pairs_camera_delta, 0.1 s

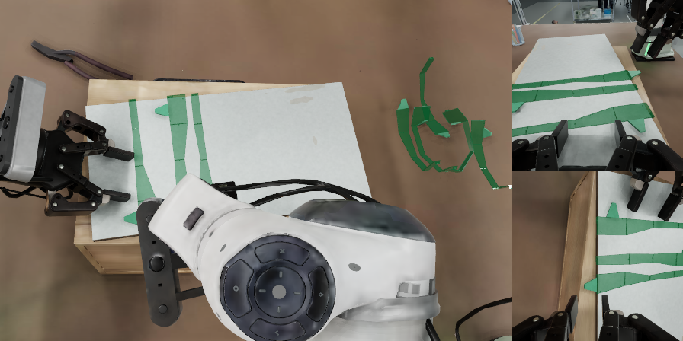R -42 81 670, -17 1 99, -14 -99 -1, 32. L -182 8 725, 81 22 54, 1 93 -38, 57. Camera 917, 10 -38 -92

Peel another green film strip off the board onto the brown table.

R: position x=-11 y=+6 z=+27 rotation rx=+0.3 ry=+0.8 rz=+1.2 grip=-1 | L: position x=-7 y=+9 z=+8 rotation rx=-0.3 ry=-1.5 rz=+1.2 grip=-1
